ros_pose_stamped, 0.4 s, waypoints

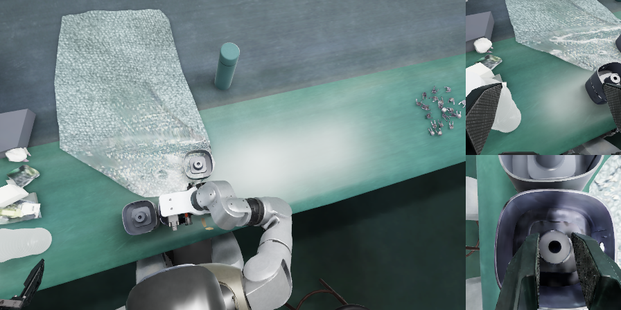R 187 -1 81, 2 59 -80, 100 -7 -3, 24. L 160 279 258, 75 -32 -58, -36 -93 6, 82. Camera 144 -33 847, 18 -20 -96, -27 -95 14
right_pose: {position: {x: 0.1869, y: -0.0015, z: 0.0814}, orientation: {x: -0.699, y: -0.643, z: -0.219, w: 0.224}}
right_gripper: {position: 0.0239}
left_pose: {position: {x: 0.1604, y: 0.2793, z: 0.2575}, orientation: {x: 0.876, y: -0.147, z: 0.446, w: 0.110}}
left_gripper: {position: 0.0822}

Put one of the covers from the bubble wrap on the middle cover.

right_pose: {position: {x: 0.1876, y: 0.0001, z: 0.0796}, orientation: {x: -0.697, y: -0.644, z: -0.224, w: 0.219}}
right_gripper: {position: 0.0357}
left_pose: {position: {x: 0.1604, y: 0.2793, z: 0.2576}, orientation: {x: 0.876, y: -0.147, z: 0.446, w: 0.109}}
